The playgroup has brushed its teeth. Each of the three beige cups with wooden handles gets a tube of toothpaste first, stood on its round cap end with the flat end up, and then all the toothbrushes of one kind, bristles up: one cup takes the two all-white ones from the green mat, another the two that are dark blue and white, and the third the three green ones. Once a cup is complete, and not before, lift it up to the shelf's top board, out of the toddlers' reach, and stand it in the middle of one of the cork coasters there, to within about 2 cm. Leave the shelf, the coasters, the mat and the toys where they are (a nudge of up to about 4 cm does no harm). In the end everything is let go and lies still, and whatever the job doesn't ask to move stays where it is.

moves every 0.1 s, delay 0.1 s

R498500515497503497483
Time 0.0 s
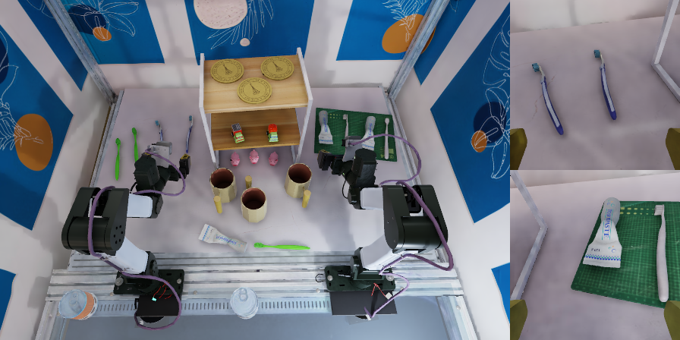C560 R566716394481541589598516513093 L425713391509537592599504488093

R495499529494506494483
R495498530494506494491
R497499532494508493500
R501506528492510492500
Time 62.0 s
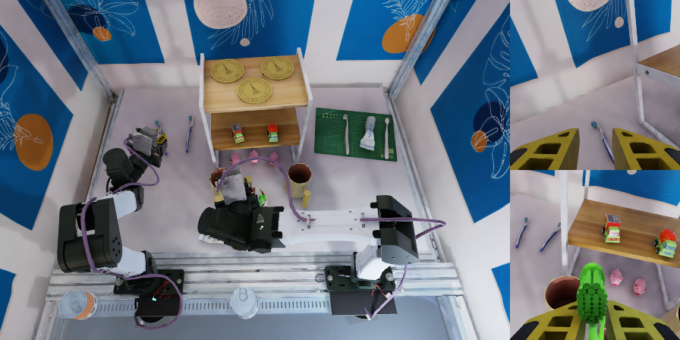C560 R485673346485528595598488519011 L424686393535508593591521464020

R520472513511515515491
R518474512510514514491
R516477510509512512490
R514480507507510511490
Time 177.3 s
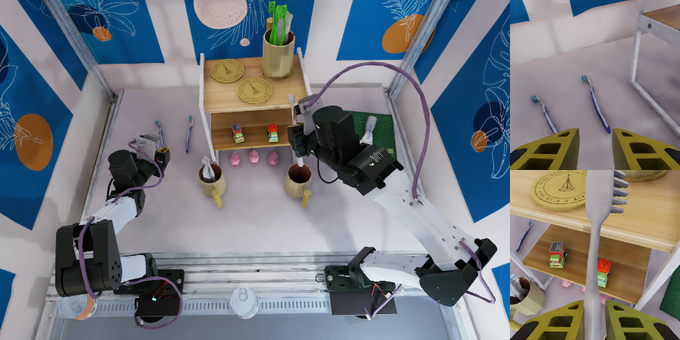C560 R519651369458545579589506544011 L423697387527532591595508470020

R456481502519498519491
R455484503518499519491
R454489504517499518491
R454494505516499517491
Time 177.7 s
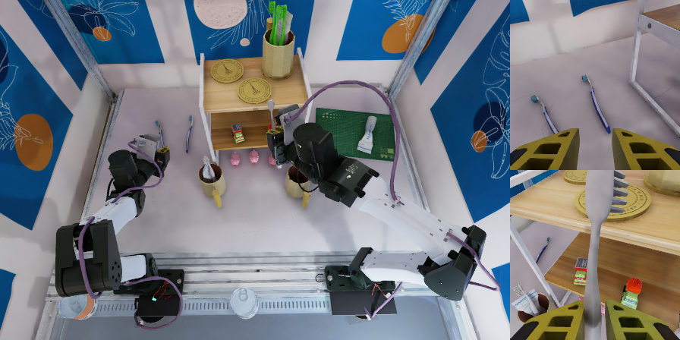C560 R504655368450531581586507550011 L423697387527532591595508470020

R455494504516499518491
R458491503516499518491
R459491503516499518491
R459491504517499518491
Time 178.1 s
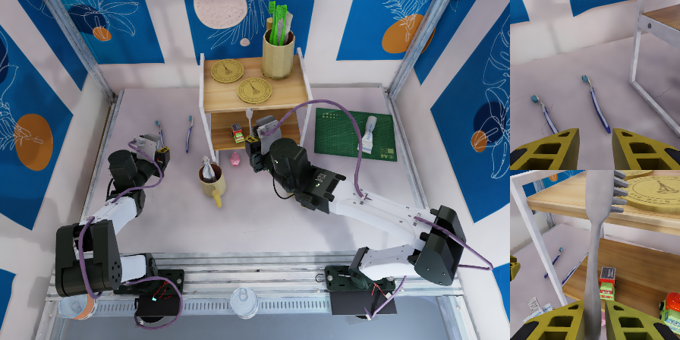C560 R492662369447522582585508552011 L423697387527532591595508470020

R463490503516499517491
R464492504516499517491
R467490503515499517491
R470489503515500517491
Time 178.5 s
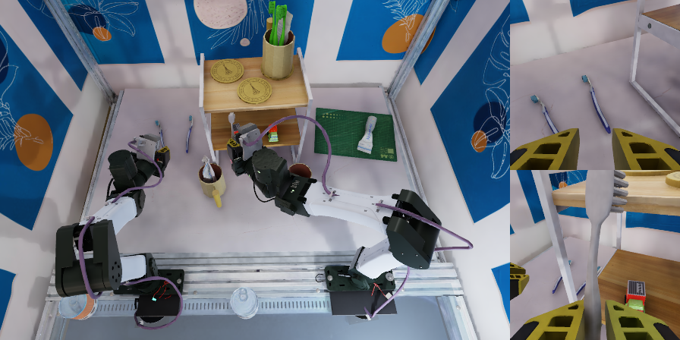C560 R480667372445511583584508554011 L423697387527532591595508470020

R478487500513499515491
R482484500512499514491
R486481500511499514491
R487483499510499513491
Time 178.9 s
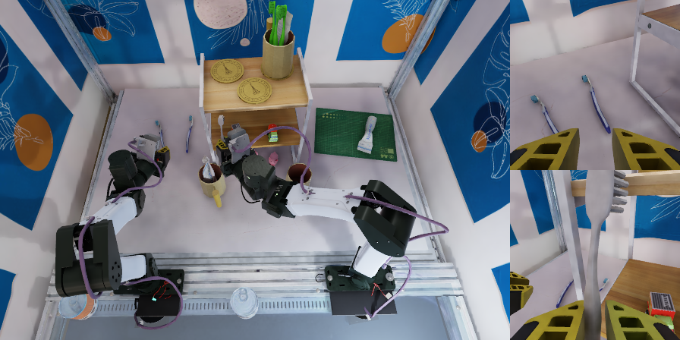C560 R474671374445502583583509555010 L423697387527532591595508470020

R487484498509499512491
R488482497508499512491
R489479497508499512491
R489478497508499512491
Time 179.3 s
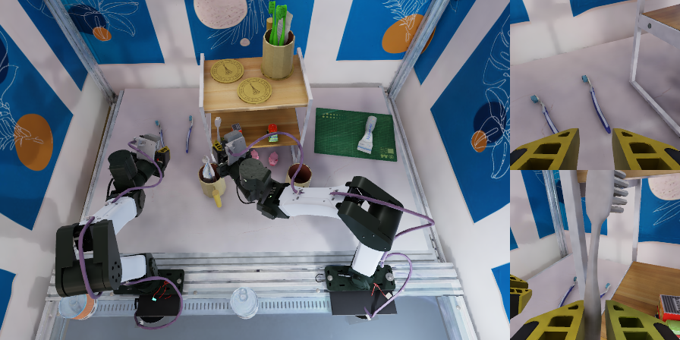C560 R471674375445499583583508555010 L423697387527532591595508470020

R489478498508498512491
R490479497508498511491
R492479496507498510491
R493478495506498509491
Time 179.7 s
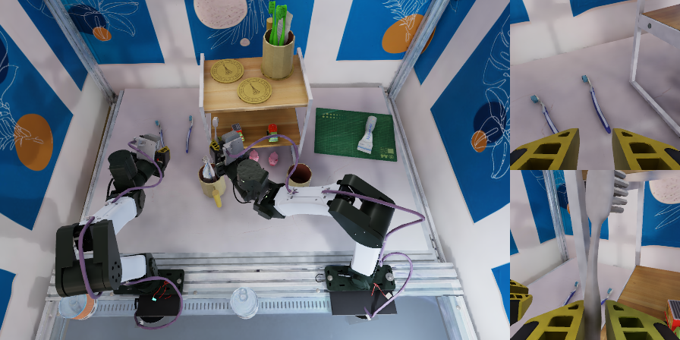C560 R469674376445496583583509555010 L423697387527532591595508470020

R494477494506498509491
R495478494505498509491
R495480494505498509491
R495481494505498509491
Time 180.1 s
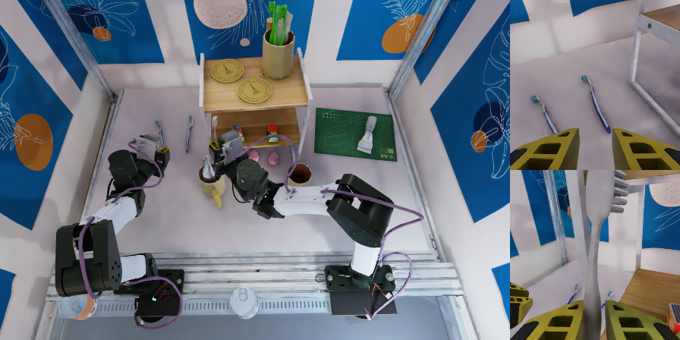C560 R469673376445494583583509555010 L423697387527532591595508470020

R496482495504498508491
R498485496503499506491
R499489498502499504491
R500493499502499503491
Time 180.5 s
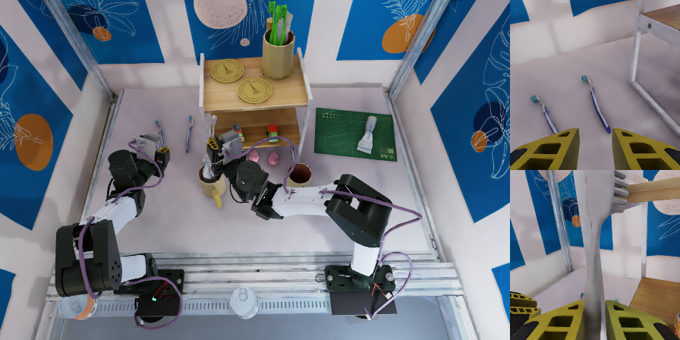C560 R468669375445488582582512556010 L423697387527532591595508470020

R500497499
hold
R500503500
R500504500
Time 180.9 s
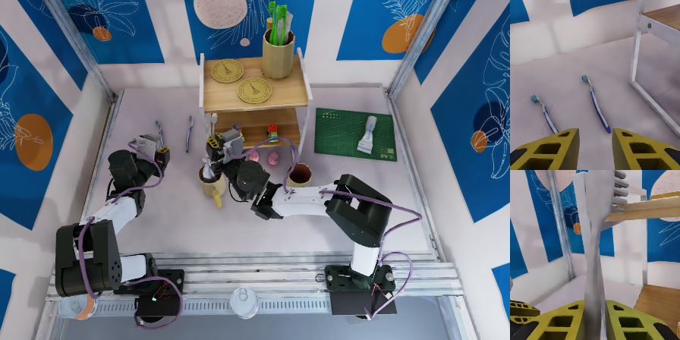C560 R468667375445486582581514557010 L423697387527532591595508470020

R499504500
R500504500
R500504500
R500504500
R500504500
R500504500
R500504500
R500504500
R500504500
R500504500
R500504500
R500504500
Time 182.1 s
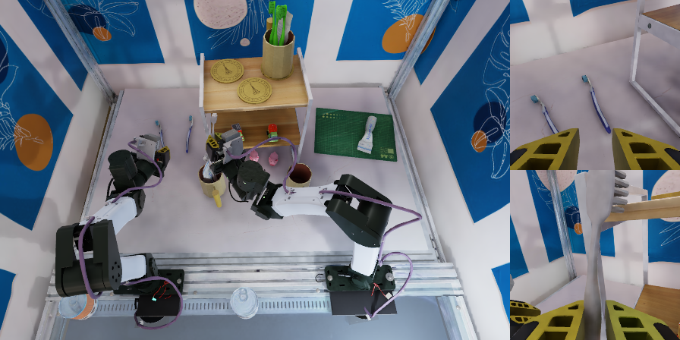C560 R468668375445486582581513557010 L423697387527532591595508470020

R500503500
R500503500
R500502500
hold
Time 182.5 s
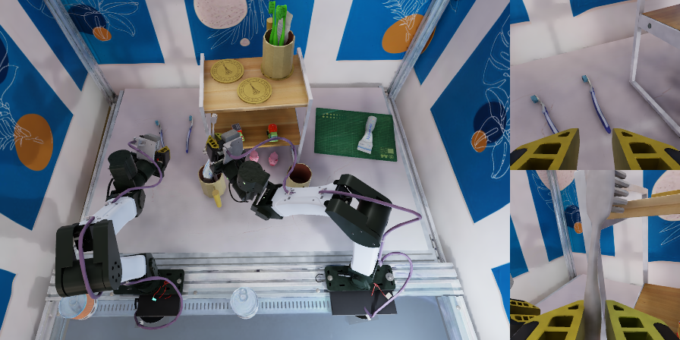C560 R468668375445486582581513557010 L423697387527532591595508470020

hold
hold
R500510498501498498491
R499518496504496497491
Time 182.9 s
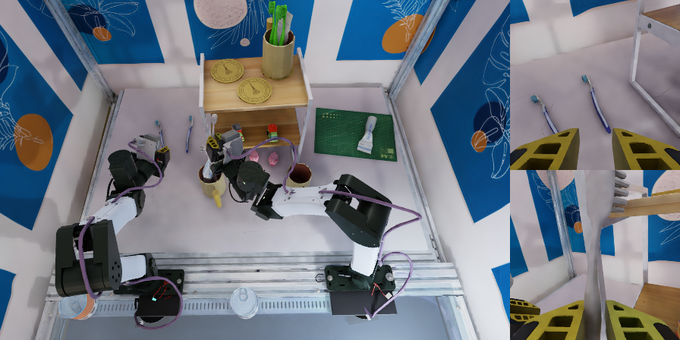C560 R468669374444487582581512557010 L423697387527532591595508470020

R499523497504496497491
R498519498504497500491
R499511499504498504491
R501506500504499506491
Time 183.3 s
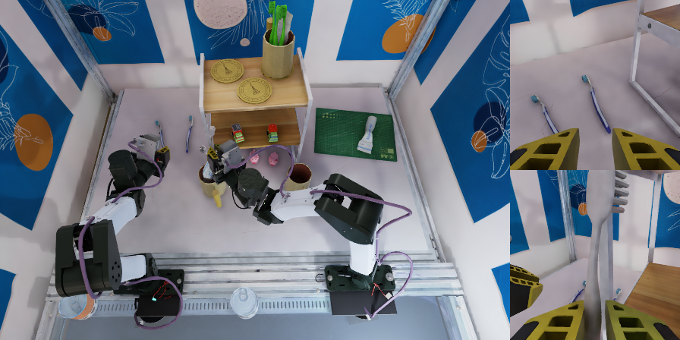C560 R467682373440492579579506561010 L423697387527532591595508470020

R502507500504500507491
R503508501503500507491
R504509501503501506491
R504510501503501506491
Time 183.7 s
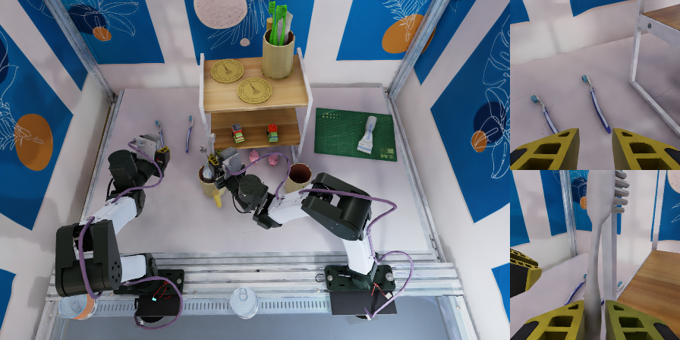C560 R466689373439492579579506561010 L423697387527532591595508470020

R504509501503501506491
R504510501503501506491
R504509502503501506491
R503507503503501506491
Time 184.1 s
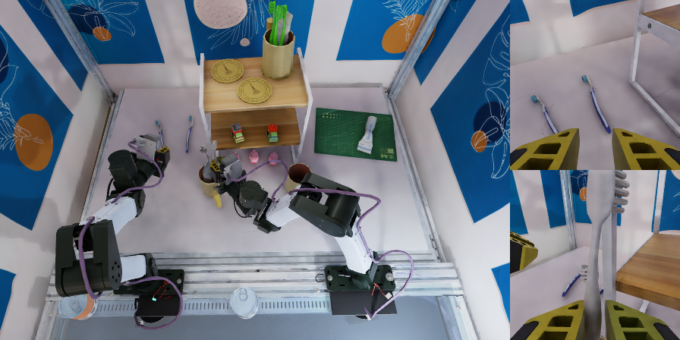C560 R467697372439492579579506561010 L423697387527532591595508470020

R503500503503501506491
R502497503503501506491
R502495504503501506491
R502497504503501505491
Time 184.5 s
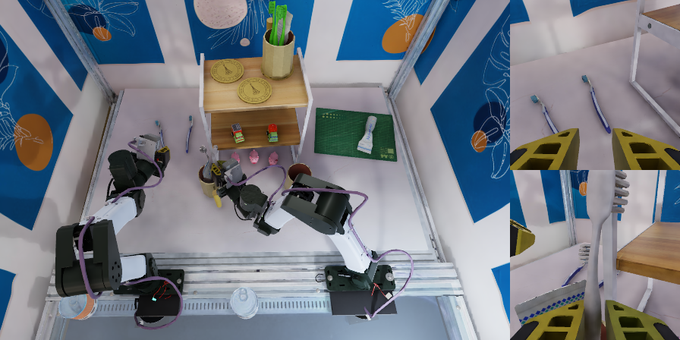C560 R467702372439492579579506561010 L423697387527532591595508470020

R501496504502501505491
R501494504502501505491
R501493505503501505491
R501494505503501505491
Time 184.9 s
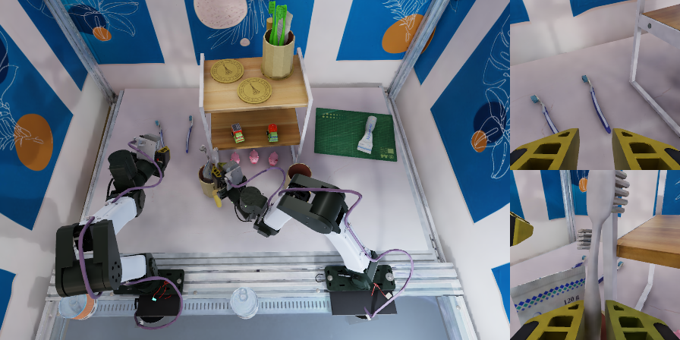C560 R467705372439492579579506561010 L423697387527532591595508470020

R500495505502501505491
R500493505502501505491
R500489505503501505491
R500489505502501505491
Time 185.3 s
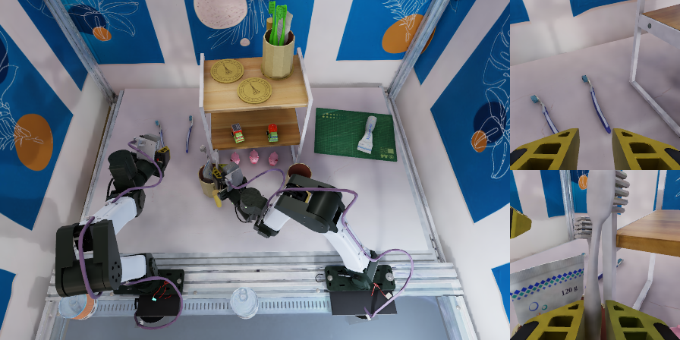C560 R467706372439493579579505561010 L423697387527532591595508470020

R499489505502501505491
R500489505502501505491
R499489505502501505491
R500489505502501504491
R500490503502500504491
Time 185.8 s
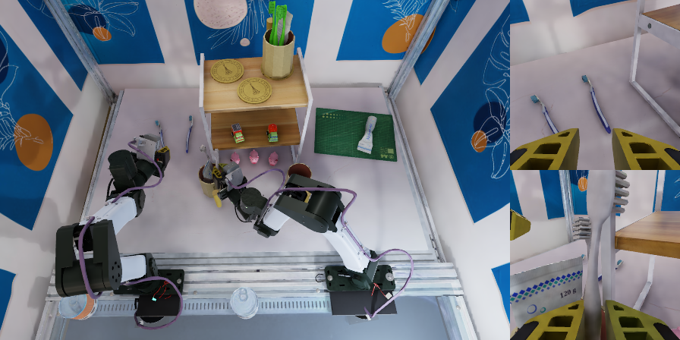C560 R467706373440491579579506561010 L423697387527532591595508470020

R500492502501500503491
R499494501
R499497500
R499498499
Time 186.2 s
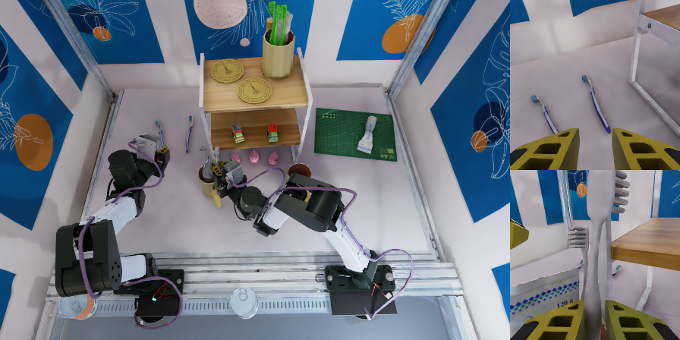C560 R467704374440489579579507561010 L423697387527532591595508470020

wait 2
R499499499500500500516
R499499499500500500516
R508496487500500500513
R518493476
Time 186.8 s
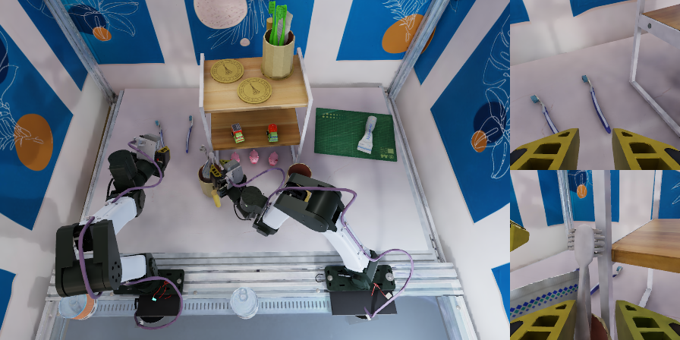C560 R467704374440489579579507561025 L423697387527532591595508470020

R522493474
R528482474498503501500
R534472479497506503500
R542471480495508502500
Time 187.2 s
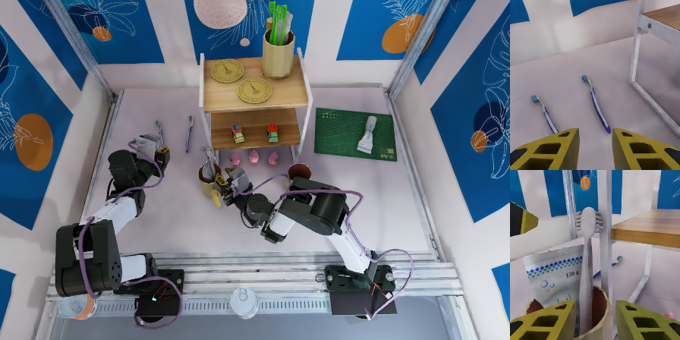C560 R474704366439492579579506562025 L423697387527532591595508470020

R546477489494509501513
R548488496492508498513
R550498501491508495506
R539505503492506495500
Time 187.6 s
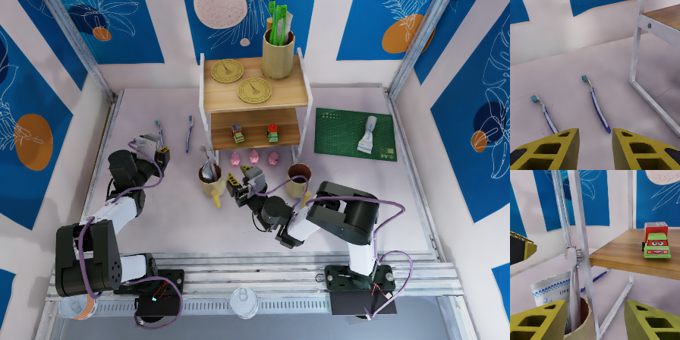C560 R486693362443492582581511558037 L423697387527532591595508470020

R540508506492506495500
R542512505491505494500
R549512505490505494500
R536508502492503495500
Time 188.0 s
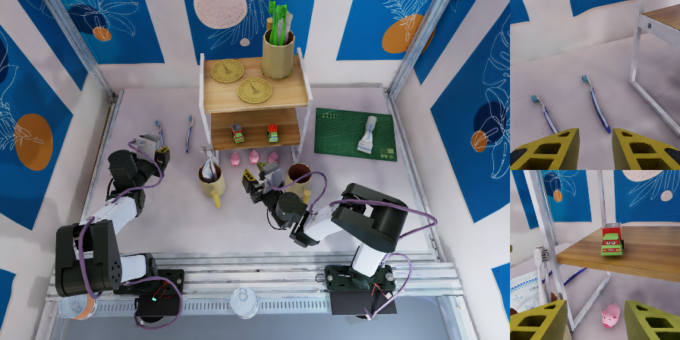C560 R499692365449496586585513551037 L423697387527532591595508470020

R534512501491502495539
R537520501490502494539
R546523502489503493520
R536520501490502495500
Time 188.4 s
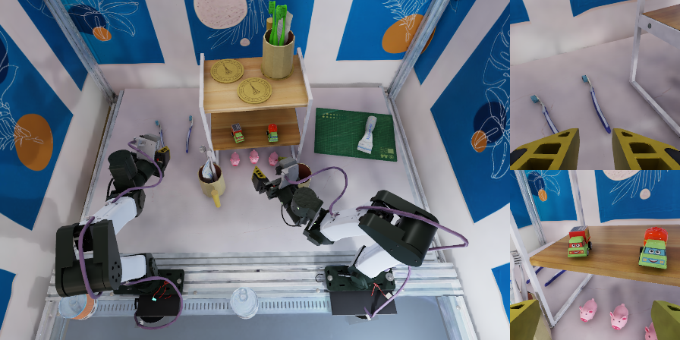C560 R511691368453500588587515546076 L423697387527532591595508470020

R532521500490502495500
R534525500488502494500
R543528502487504494500
R534524500489503495500
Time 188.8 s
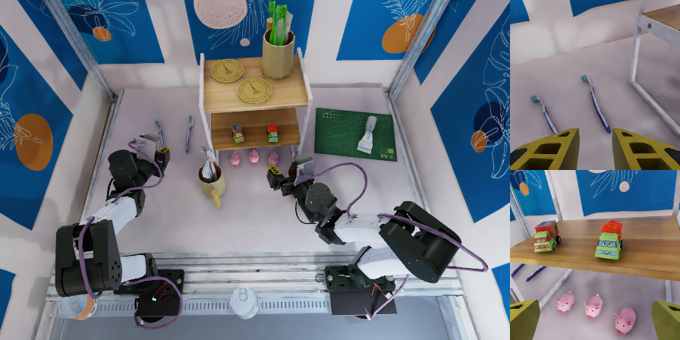C560 R523692371458506590590516541076 L423697387527532591595508470020

R532527500488503495500 L508496493503499499524
R533531501486503494500 L517492485505498497524
R542531504485505494500 L524488477508496496513
R532527500487504496500 L519486482508496496500
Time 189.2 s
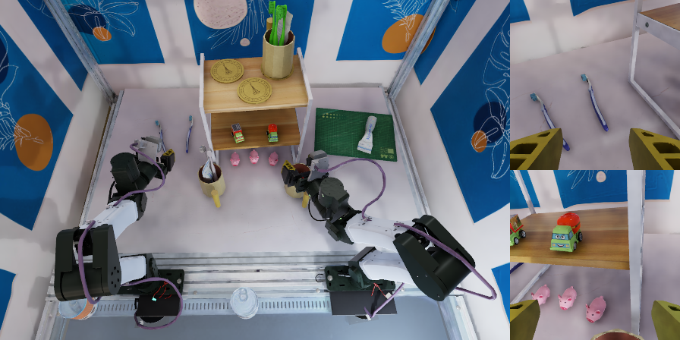C560 R534695374464513592593516534076 L428696383527530591595507470043

R529528501487504496500 L516485486508494496500
R531528504486504495500 L516487487506492496500
R539526509485507495500 L521488483505491496500
R530518506488505496500 L514490487504492496500
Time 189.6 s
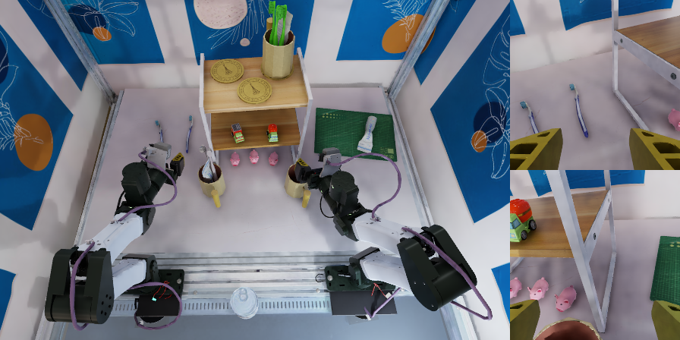C560 R546701378472524593596517524076 L437692378526522594596507472043

R524511509490504497500 L508494487503490497500
R526508514490505496500 L507501486500489497500
R534508519489507495500 L513501481500490497500
R526512513490506495500 L507500485500491497500
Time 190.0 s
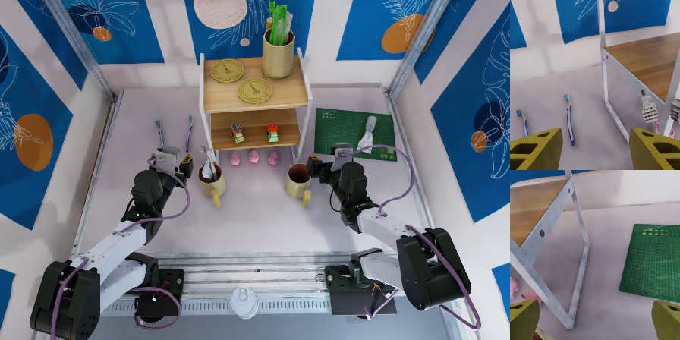C560 R555701384480530593597517515076 L444687374523517596597506476043

R525517512488505494500 L503503484499490498500
R527520513486505494500 L504505482499490498500
R534517519485506494500 L509506477499491499500
R527514513488505495500 L504506482499492499500
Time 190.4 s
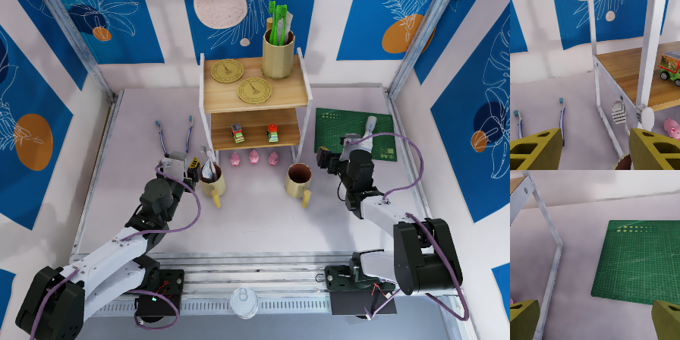C560 R566703392490539592599515504076 L451685367520513597598505479043

R525517511487504495500 L501508482498491499500
R526521512485505495500 L503511479498492499500
R533522517483506495500 L510513473499494499500
R527518511486505495500 L504512479499494499500
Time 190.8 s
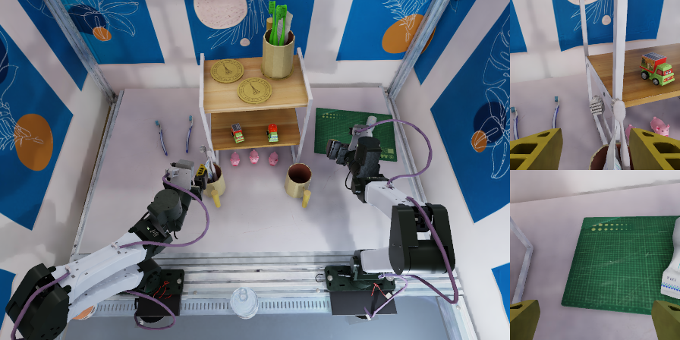C560 R574705398497547588599513497076 L455685361519512597598503481043

R526520508484505496500 L502520481498494498500
R527524507482505497500 L504525480498496497500
R533526510480507497500 L511530476498499496500
R532527505478507498500 L511533478496500495500
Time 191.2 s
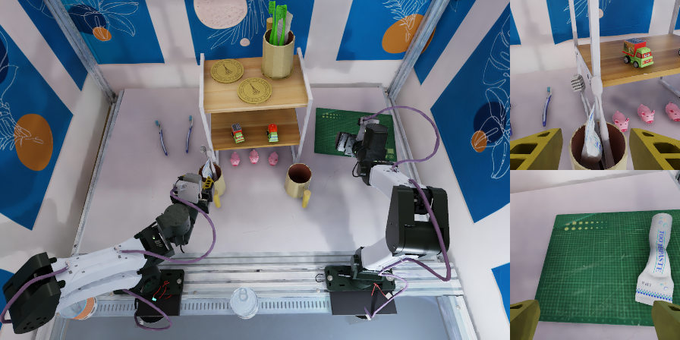C560 R583707405504556583599510489076 L460692354520514597598503479043

R528528500476506499500 L507534482495498495500
R525528497476506499500 L504534484495498494500
R523529494475506500500 L503535483494496494500
R520531491474505500500 L501535483494495495500
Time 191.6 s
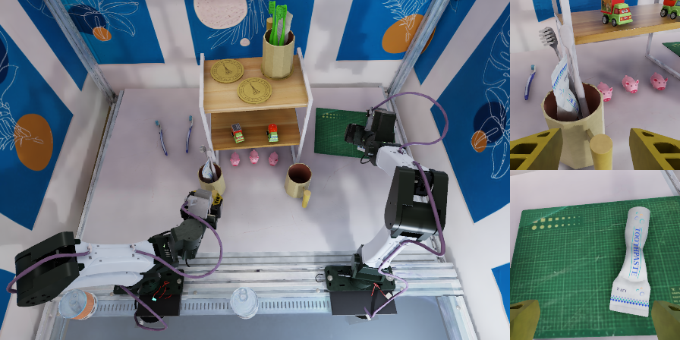C560 R591710411508567574598509481076 L464705348522522595597503477043

R519529488474505500500 L499531485495493495500
R515526485478504499500 L495523490497493496500
R514525484479504499500 L493521495497492497500
R513525485479503499500 L493518498498492498500
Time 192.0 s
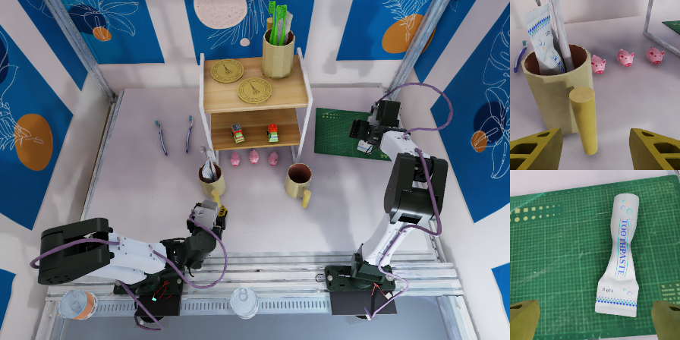C560 R596714413508577563597508477076 L466714344520527594598501479043

R513524487480503499500 L495518498498493499500
R512522486481503498500 L497514499498494499500
R509520483484502498500 L499505500500495497500
R507518483485502498500 L500502502500495497500
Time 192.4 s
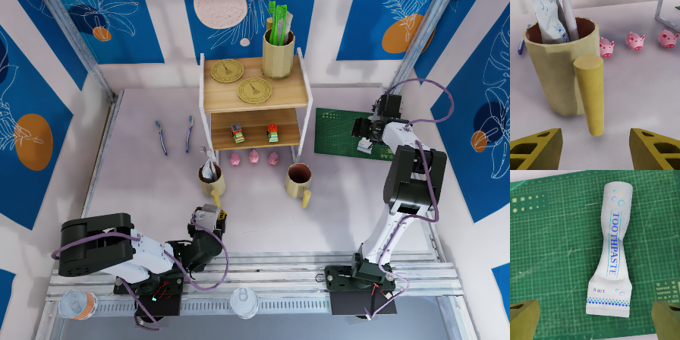C560 R598717415509583555596507474076 L464720343515531594599502483043

R508518483486502498500 L501503504500496498500
R509517486486502497500 L501505505499496499500
R509518486486502497500 L500506505499496499500
R509518486486502497500 L500505506498496499500
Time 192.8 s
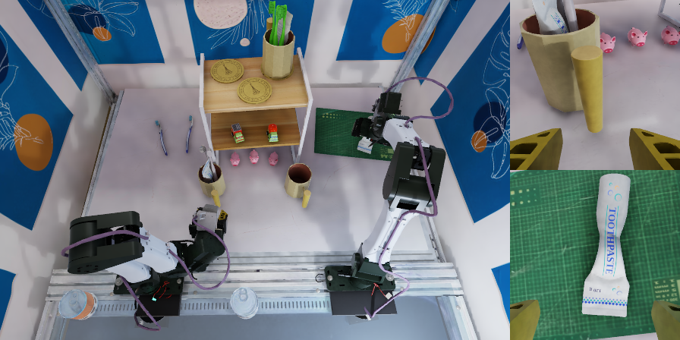C560 R599718415509585551596506473076 L465722344514532594599502485043

R507517484487501498500 L500504505499497499500
R506515483489501498500 L501502504
R506513482490501498500 L500503502
R505512483490501498500 L501501502
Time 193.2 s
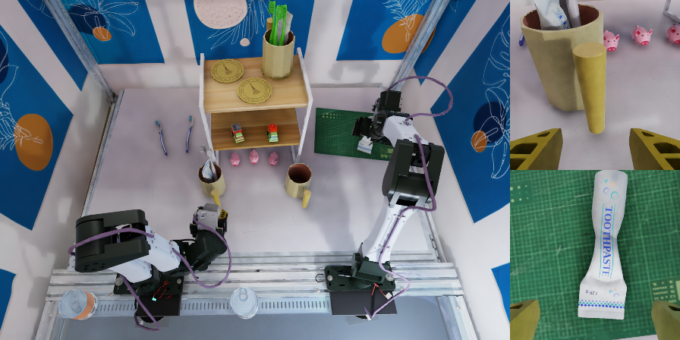C560 R600719416509587549596505472076 L465723344512533594599501487043

R504512483490500498500 L501501502
R504512484490500498500 L500502502
R504511486492500498500
R503508489494500498500
